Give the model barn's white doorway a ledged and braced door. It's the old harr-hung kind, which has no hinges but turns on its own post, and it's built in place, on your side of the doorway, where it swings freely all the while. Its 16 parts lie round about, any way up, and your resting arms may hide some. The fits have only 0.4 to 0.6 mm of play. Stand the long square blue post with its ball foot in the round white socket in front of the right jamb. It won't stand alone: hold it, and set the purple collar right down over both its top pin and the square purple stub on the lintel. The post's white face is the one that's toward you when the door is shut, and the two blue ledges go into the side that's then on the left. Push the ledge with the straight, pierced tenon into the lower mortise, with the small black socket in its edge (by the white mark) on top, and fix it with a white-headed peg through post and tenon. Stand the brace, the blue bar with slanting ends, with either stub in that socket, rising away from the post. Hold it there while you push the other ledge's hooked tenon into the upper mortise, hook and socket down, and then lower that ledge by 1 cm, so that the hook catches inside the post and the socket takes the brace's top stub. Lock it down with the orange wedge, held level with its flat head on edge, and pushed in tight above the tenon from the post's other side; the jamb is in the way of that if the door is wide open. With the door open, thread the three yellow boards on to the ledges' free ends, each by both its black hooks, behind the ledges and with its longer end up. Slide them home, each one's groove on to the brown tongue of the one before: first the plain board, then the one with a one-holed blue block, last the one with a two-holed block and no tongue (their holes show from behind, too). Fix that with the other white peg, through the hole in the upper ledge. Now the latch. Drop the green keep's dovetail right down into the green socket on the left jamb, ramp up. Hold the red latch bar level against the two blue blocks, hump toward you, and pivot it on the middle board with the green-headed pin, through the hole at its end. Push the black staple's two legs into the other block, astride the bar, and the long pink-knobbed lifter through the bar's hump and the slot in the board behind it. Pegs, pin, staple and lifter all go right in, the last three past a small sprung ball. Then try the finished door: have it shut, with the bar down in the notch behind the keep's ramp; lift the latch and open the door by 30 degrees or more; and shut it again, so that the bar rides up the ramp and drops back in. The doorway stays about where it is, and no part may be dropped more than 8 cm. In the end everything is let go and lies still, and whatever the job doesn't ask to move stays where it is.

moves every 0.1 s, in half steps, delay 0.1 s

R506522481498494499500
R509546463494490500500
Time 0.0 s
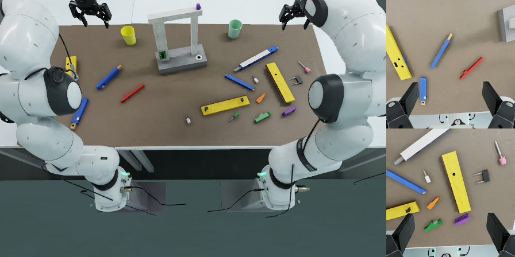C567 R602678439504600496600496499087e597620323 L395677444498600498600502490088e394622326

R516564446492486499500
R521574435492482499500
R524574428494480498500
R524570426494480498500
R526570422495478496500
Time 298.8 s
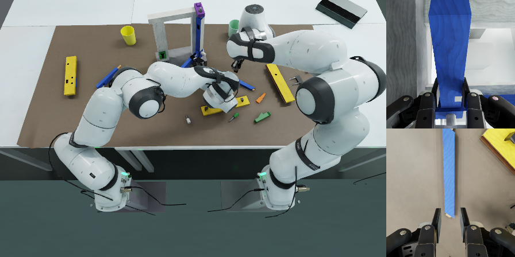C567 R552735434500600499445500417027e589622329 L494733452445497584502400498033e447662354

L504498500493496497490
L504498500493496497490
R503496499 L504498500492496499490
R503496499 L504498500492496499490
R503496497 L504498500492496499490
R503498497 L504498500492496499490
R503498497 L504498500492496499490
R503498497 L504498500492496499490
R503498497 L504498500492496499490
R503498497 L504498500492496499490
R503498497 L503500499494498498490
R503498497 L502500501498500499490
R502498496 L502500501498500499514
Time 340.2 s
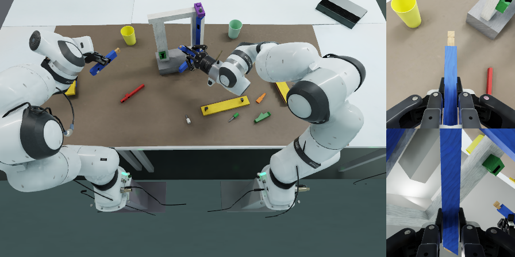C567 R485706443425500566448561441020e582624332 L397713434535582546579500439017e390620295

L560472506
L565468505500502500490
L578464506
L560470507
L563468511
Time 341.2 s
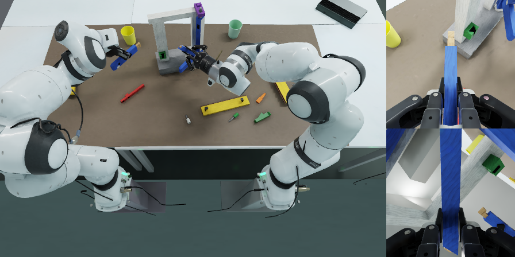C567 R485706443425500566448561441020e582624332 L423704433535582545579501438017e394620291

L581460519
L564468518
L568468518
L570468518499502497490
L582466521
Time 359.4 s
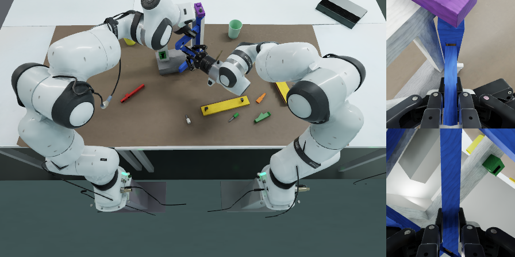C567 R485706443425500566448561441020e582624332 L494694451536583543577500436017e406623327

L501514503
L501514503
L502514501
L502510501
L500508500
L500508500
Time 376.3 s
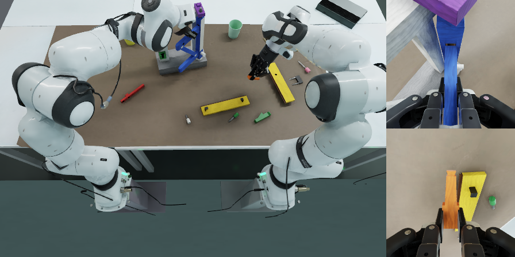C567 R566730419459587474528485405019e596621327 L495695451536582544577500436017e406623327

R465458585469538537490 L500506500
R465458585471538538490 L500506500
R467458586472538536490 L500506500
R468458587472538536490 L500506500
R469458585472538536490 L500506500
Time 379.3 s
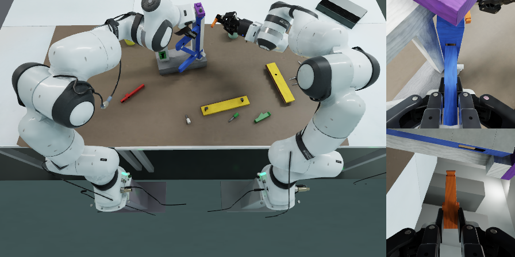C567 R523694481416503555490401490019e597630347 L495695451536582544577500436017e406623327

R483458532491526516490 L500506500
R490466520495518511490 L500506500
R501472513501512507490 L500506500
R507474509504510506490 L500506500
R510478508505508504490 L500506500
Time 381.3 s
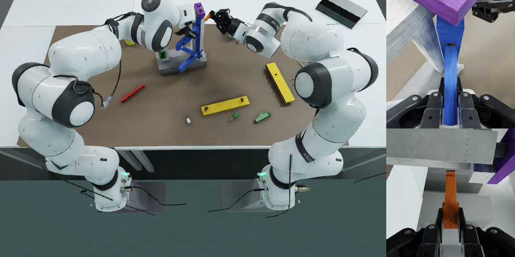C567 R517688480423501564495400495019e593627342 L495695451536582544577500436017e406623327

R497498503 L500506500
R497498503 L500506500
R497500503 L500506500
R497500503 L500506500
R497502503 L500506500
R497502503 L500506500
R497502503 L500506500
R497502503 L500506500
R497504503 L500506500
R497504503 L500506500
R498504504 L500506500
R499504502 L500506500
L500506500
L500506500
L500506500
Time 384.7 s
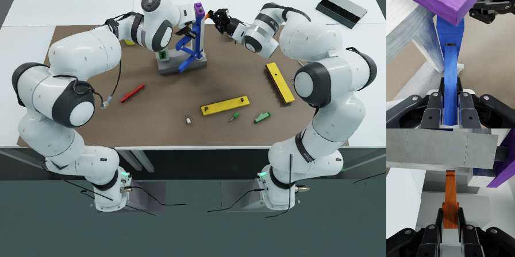C567 R515688480423499564496400494020e593628343 L495695451536582544577500436017e406623327

R501502487 L500506500
R503502488 L500506500
R503502488 L500506500
R503502488 L500506500
R503500488 L500506500
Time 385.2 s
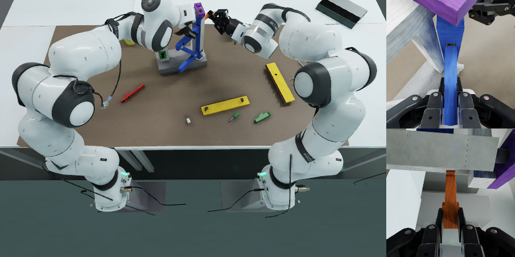C567 R515689479423499564497400495020e593627342 L495695451536582544577500436017e406623327

R504498491 L500506500
R503496493 L500506500
R503496497 L500506500
L500506500
L500506500
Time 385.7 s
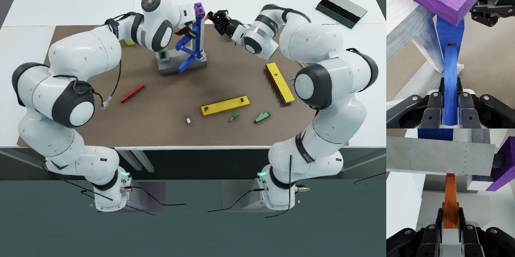C567 R515688478423500564496400495020e592627341 L495695451536582544577500436017e406623327

R501502503 L500506500
R501504503 L500506500
L500506500
L500506500
L500506500
L500506500
L500506500
L500506500
L500506500
L500506500
L500506500
L500506500
L500506500
L500506500
R497500503 L500506500
R497500503 L500506500
R497498503 L500506500
R497498503 L500506500
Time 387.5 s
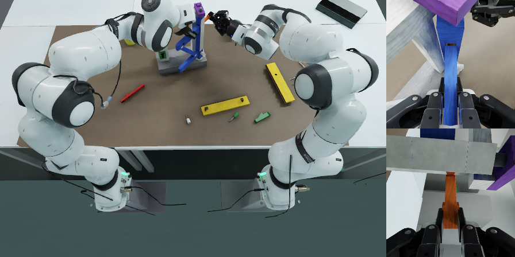C567 R515689478423500564496400495020e592627341 L495695451536582544577500436017e406623327

R497496503 L500506500
R498496504 L500506500
R498496504 L500506500
R498496504 L500506500
R498498504 L500506500
L500506500
L500506500
L500506500
L500506500
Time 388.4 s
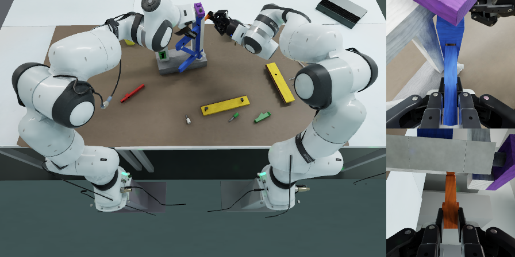C567 R515688478423500564496400495020e592627341 L495695451536582544577500436017e406623327

L500506500
L500506500
L500506500
R499500497 L500506500
R496500494 L500506500
R495500491 L500506500
R493500491 L500506500
R492500488 L500506500
R489500485 L500506500
R489500485 L500506500
R491502485 L500506500
R491502485 L500506500
R491502485 L500506500
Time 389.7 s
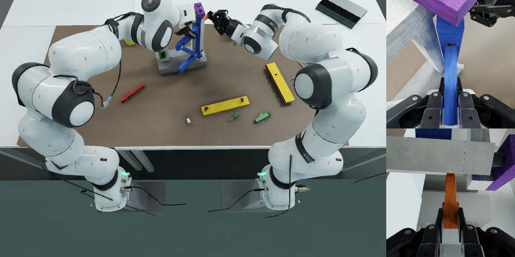C567 R515688478424499565497400496020e592627341 L495695451536582544577500436017e406623327

R491502485 L500506500
R491502485 L500506500
R491502485 L500506500
R491502485 L500506500
R491502485 L500506500
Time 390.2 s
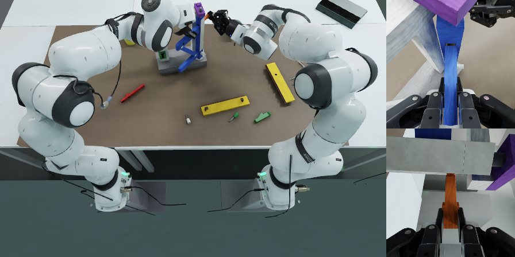C567 R515688478424499565497400495020e592627341 L495695451536582544577500436017e406623327

R491502485 L500506500
R491502485 L500506500
R491502485 L500506500
R491502485 L500506500
R496502490 L500506500
R498502495 L500506500
R500502496 L500506500
R502500501 L500506500
R506500507 L500506500
R508500508 L500506500
R508500508 L500506500
R508500508 L500506500
R508500508 L500506500
R508500508 L500506500
R508500508 L500506500
R508500508 L500506500
R508500508 L500506500
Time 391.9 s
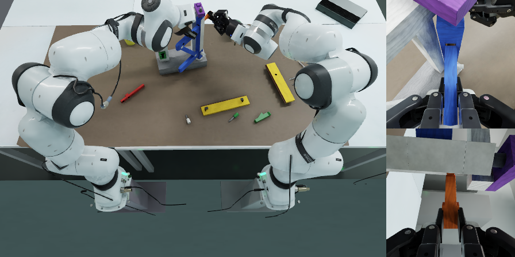C567 R515688478423500564496400494019e592627341 L495695451536582544577500436017e406623327

R505500509 L500506500
R505500509 L500506500
R505500509 L500506500
R503500508 L500506500
R502500505 L500506500
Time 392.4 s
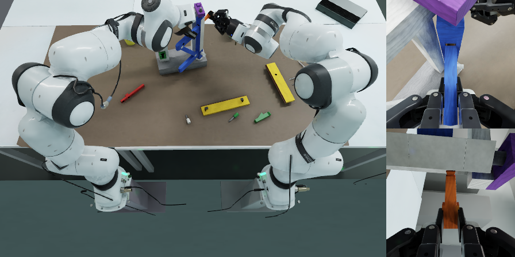C567 R515688479423500564496400495019e592627342 L495695451536582544577500436017e406623327

R500502504 L500506500
R498504504 L500506500
R498504504 L500506500
R498504504 L500506500
L500506500
L500506500
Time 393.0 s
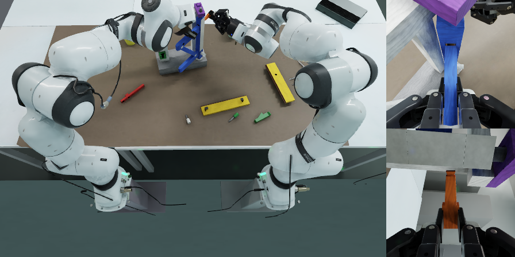C567 R516688479423500564496400495019e593627342 L495695451536582544577500436017e406623327

L500506500
L500506500
L500506500
L500506500
L500506500
L500506500
L500506500
L500506500
L500506500
L500506500
L500506500
L500506500
L500506500
L500506500
L500506500
R500500494 L500506500
R502502490 L500506500
R501502487 L500506500
R499502487 L500506500
R499502487 L500506500
R501502487 L500506500
R503502488 L500506500
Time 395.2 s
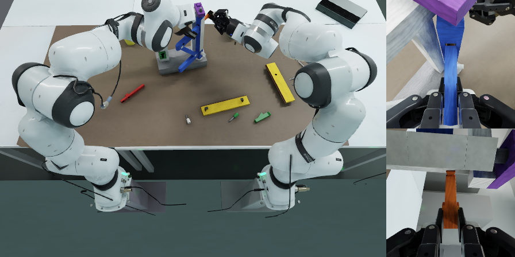C567 R515688479423500564496400495020e592627342 L495695451536582544577500436017e406623327

R503502488 L500506500
R503502488 L500506500
R505500489 L500506500
R504496491 L500506500
R503492493 L500506500
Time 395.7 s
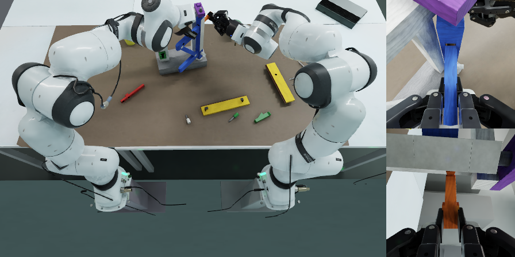C567 R515689479423501564496400496020e592627342 L495695451536582544577500436017e406623327

R504492495 L500506500
R503494499 L500506500
R502496501 L500506500
L500506500
L500506500
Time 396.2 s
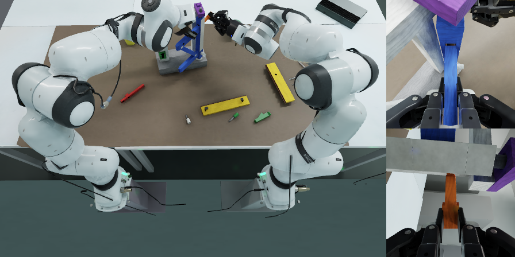C567 R515689478423501564495400495020e592627341 L495695451536582544577500436017e406623327

L500506500
L500506500
L500506500
L500506500
L500506500
L500506500
L500506500
L500506500
R498502499 L500506500
R497502497 L500506500
R494502493 L500506500
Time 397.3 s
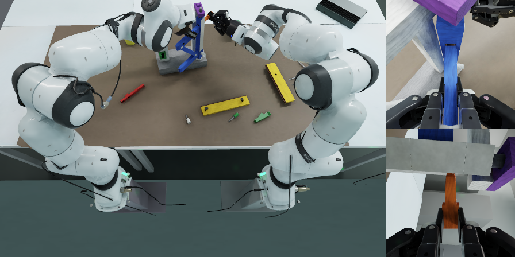C567 R515688478423500564496400495020e592626341 L495695451536582544577500436017e406623327

R492502492 L500506500
R493500491 L500506500
R493500491 L500506500
R493500491 L500506500
R493500491 L500506500
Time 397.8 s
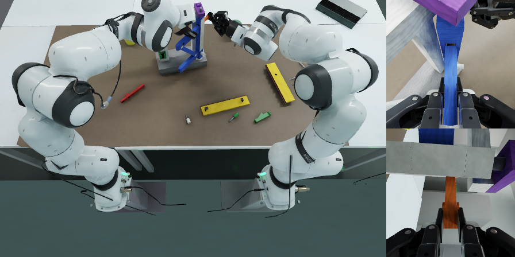C567 R514688477424499565496400495020e592626341 L495695451536582544577500436017e406623327

R493500491 L500506500
R493500491 L500506500
R495500491 L500506500
R498500495 L500506500
L500506500
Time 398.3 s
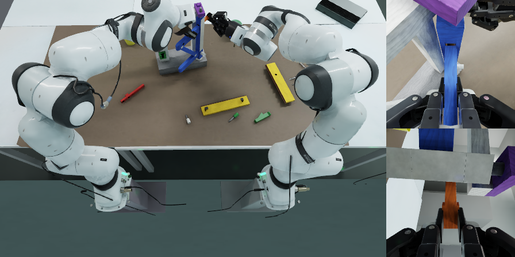C567 R513688476423500564496400495020e592626340 L495695451536582544577500436017e406623327

L500506500
L500506500
R503500503 L500506500
L500506500
L500506500
L500506500
L500506500
L500506500
L500504500
L502502501
L502502501500500500514
L502502501500500500513
L502502501500500500513
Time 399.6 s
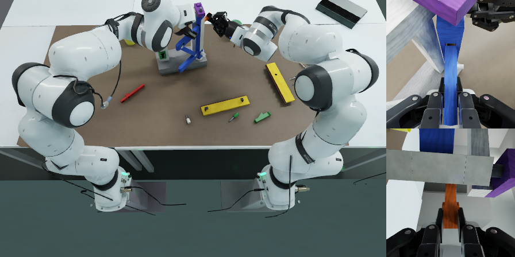C567 R514688476423500564496400495019e592626340 L495695451536582544577501436023e406623327

L502498501500500500506
L500486504
L498480504
L498480504
L497482501
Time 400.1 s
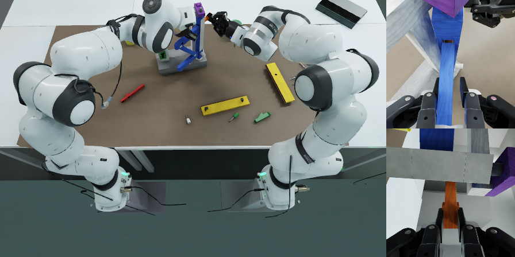C567 R514688476423500564496400495019e592626340 L495697451536582543577500436030e406623328

L497484501
L496490498
L495494496
L493498495
L493500495
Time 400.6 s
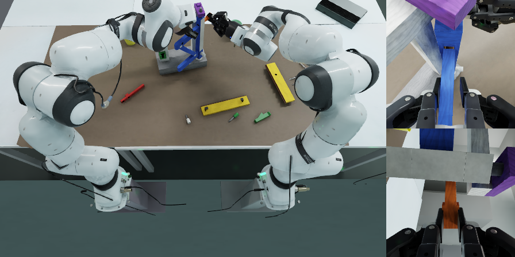C567 R514688476423500564496400495019e592626340 L496695452537582544577500436030e406623328

L495502496
L497502497
hold
hold
hold
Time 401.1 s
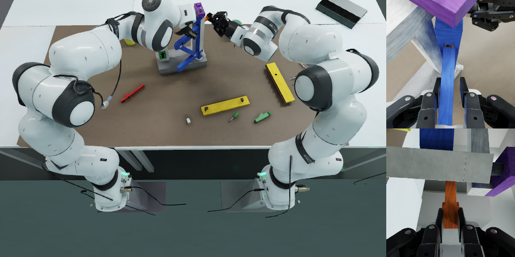C567 R513688476423500564496400495019e592626340 L495695451536582544577501436030e406623328

R497500497
R494500493
R491502490
R490502487
R489502485
R488502482
R488500478
R487502475501498498490
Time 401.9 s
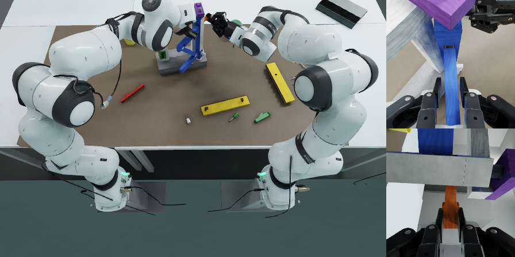C567 R513689475424500565496400496019e591626340 L495695451536582544577501436030e406623328

R487500475
R486500477
R488500478
R488500478
R488500478
R488500478
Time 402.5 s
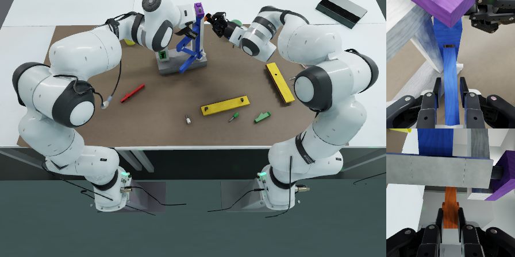C567 R512689475424501565496400496019e591626339 L495695451536582544577500436030e406623328

R489502480
R494502484
R500502494
R504502500
R504502500
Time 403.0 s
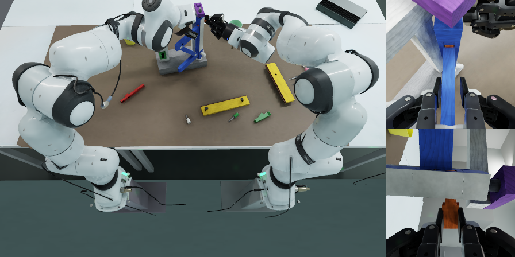C567 R510689472423501564495400496019e591625338 L495695451536582544577500436030e406623328

R504502500
R504502500
R504502500
R504502500
hold
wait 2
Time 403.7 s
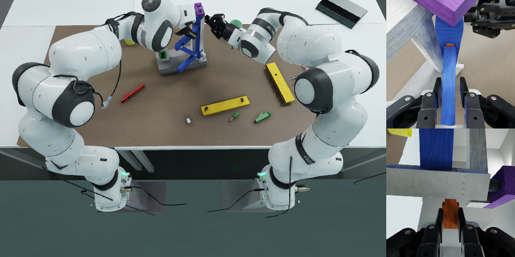C567 R511689472423500564496400495019e591625338 L495695451536582544577501436030e406623327

R499500497
R496500494500498500490
R493502491
R489500485
R486500481
R483500478500496500490
R483502478
R484500480
R484500480
R484502480
R484502480
R484502480
R484502480
R484502480
R484502480
R484502480
R484502480
R484502480
R484502480
R489500485
R493500491500498500490
R496500494
R497500497
R497500497500500500514
R495500496500500500512
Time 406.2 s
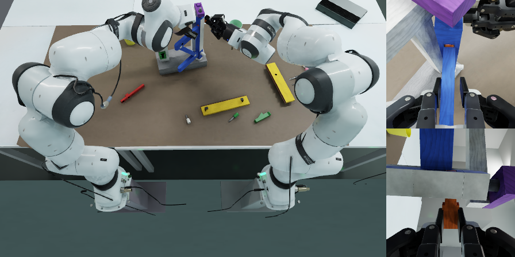C567 R511689472423499564497400495019e591625338 L495695451536582544577501436030e406623327

R495500496500500500512
R496496498500500500505
R497490503
R498488506
R498490506
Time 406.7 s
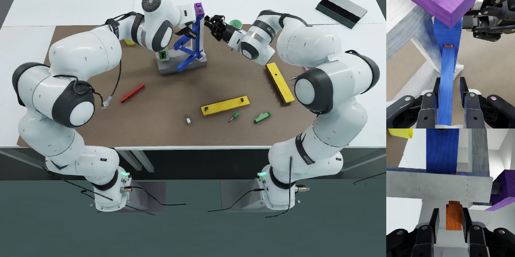C567 R510689471423499564496400494031e591625337 L495695451536582544577501436030e406623327

R498494506
R500496506
R500498506
R500500506
R500500506
R500500506
R498500506
R498502504
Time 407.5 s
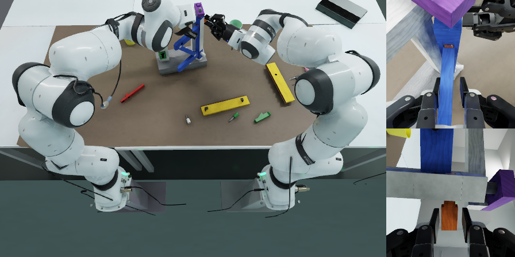C567 R510688471423499564496400494031e591625337 L495695451536582544577501436030e406623327

R498504504
R498504504
R497504501
R497504501
R497504501
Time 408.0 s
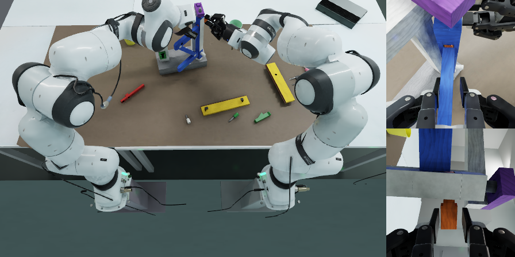C567 R510688471423499564496400495031e591625337 L495695451536582544577501436030e406623327

R497502501
R499502502
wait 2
R521502496 L489478489
R542502487 L480454476
R563500479 L470434464
R577500465 L461422453
R563496459 L465442459
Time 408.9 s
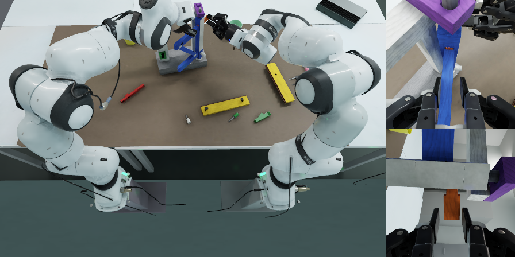C567 R516689473425499566497400496031e591625336 L493688449537582544578498437030e406622323

R540492456501494498500 L472468469
R527492457508490490500 L500496459496508509509
R519494458516488483500 L525512445493516512509
R526496463521486476500 L547518433489520515509
R525498467520488478500 L543510442492518514500
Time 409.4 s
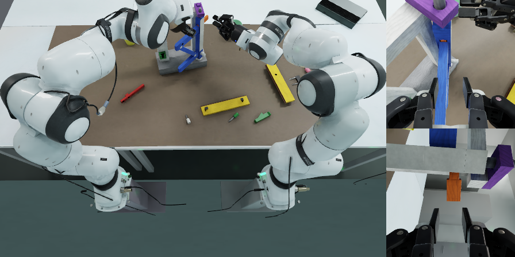C567 R521689471424501565493400493031e592624334 L494685441536584541576500435039e405621316

R526498468523488475500 L545516445493520517511
R526500468526488474500 L541522448492520518511
R526500468527486470500 L546532446492522520510
R524500469523488475500 L538524461495518517500
R524498469523488475500 L539536469495518517510
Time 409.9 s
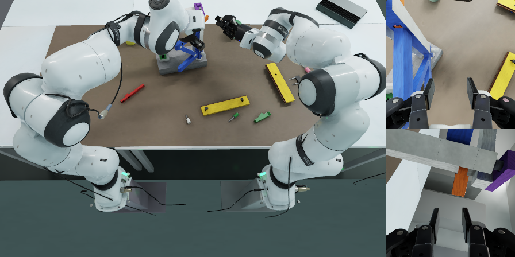C567 R524690471422504562481403483031e593624334 L502690430533588533569502428049e407621315

R524498469526488474500 L542550472493518517510
R526498470529486471500 L547568470490520518510
R521498470523488477500 L541556480490516513500
R523498471523488475500 L543560481490516513510
R523500471524486473500 L541562480491516516510
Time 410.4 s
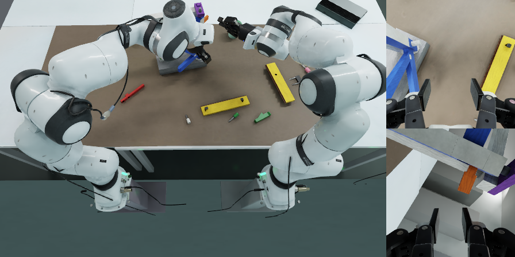C567 R527691471420508560470409472031e594623334 L507699421528592526561504421059e408621318

R526500470527484470500 L548570474490518518509
R523498471523486477500 L543554481492514514500
R524498473525486476500 L547556481492514514510
R524500473526486474500 L546560482492516514510
R527500472527484470500 L549568475490518518510
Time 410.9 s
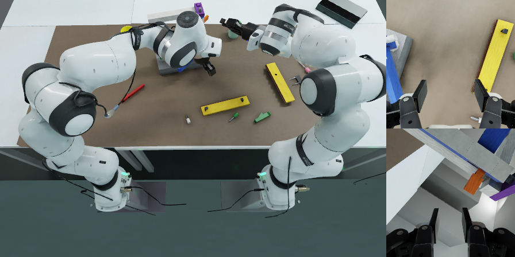C567 R530692470419512557459419459031e594623333 L513712414522596519553505415079e410623325

R522498472523486477500 L544554483492514514500
R524498473523486477500 L546558482490514513500
R524500473523484475500 L548562483490516513500
R529502473527482472500 L550570478490518518500
R524500473523486477500 L546556484492514514500
